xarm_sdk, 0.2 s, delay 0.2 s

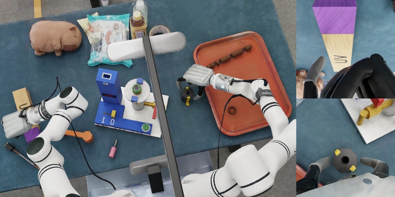R 387 -214 50, -31 39 -87, 78 63 1, 60, tips 0 86 135, -12 138 153, -14 79 83, -30 81 74, -49 81 77. L 405 428 87, 51 7 -85, -14 99 0, 76, tips 9 77 137, 25 144 148, 27 71 84, 38 79 72, 51 86 60. Camera -53 46 1417, 31 -7 -95, -22 -98 0
right.set_servo_cartesian([387.3, -213.5, 49.8, 179.7, -29.9, 128.9])
right.set_gripper_position(489)
right.move_thumb(-0.1, 85.7, 135.2)
right.move_index(-12.0, 137.7, 153.1)
right.move_middle(-14.4, 78.7, 82.9)
right.move_ring(-30.3, 81.0, 74.0)
right.move_little(-49.2, 80.7, 76.8)
left.set_servo_cartesian([404.6, 427.7, 86.9, -179.8, 31.3, -171.6])
left.set_gripper_position(635)
left.move_thumb(9.0, 77.3, 137.3)
left.move_index(24.8, 143.5, 147.9)
left.move_middle(27.3, 71.1, 84.1)
left.move_ring(37.9, 79.3, 71.8)
left.move_little(51.2, 85.8, 59.5)

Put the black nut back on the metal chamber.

right.set_servo_cartesian([387.5, -212.1, 50.5, 179.4, -29.9, 129.2])
right.set_gripper_position(0)
right.move_thumb(0.7, 90.3, 130.7)
right.move_index(-12.5, 128.9, 152.3)
right.move_middle(-14.4, 78.6, 82.9)
left.set_servo_cartesian([404.6, 427.8, 86.9, -179.8, 31.3, -171.6])
left.set_gripper_position(682)
left.move_thumb(8.9, 77.8, 137.0)
left.move_index(24.9, 142.8, 147.9)
